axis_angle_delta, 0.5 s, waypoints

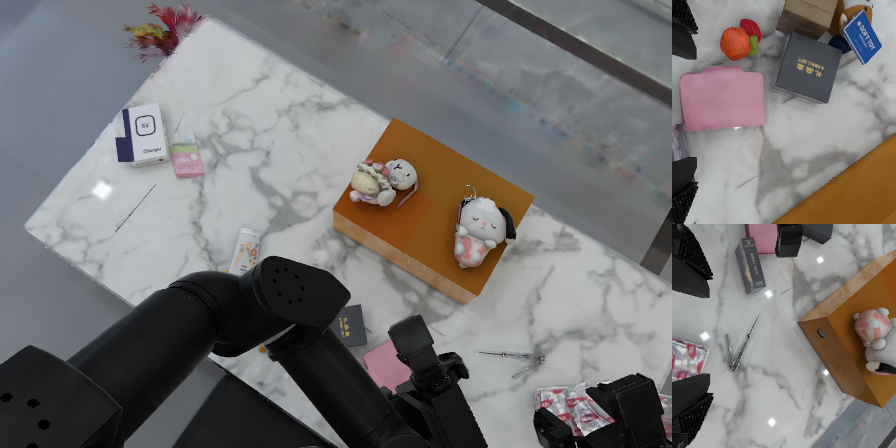R 374 -221 200, 28 41 -87, 82 -58 -1, 68. L 285 -16 88, 13 25 -96, 86 -50 -1, 82. Camera 185 57 1122, 24 16 -96, 55 -83 0

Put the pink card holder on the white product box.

right position: 0.0 0.0 0.0; gripper: 6.8
left position: -1.8 -0.7 -1.5; rotation: -0.02 -0.13 0.99 3.3; gripper: 8.2
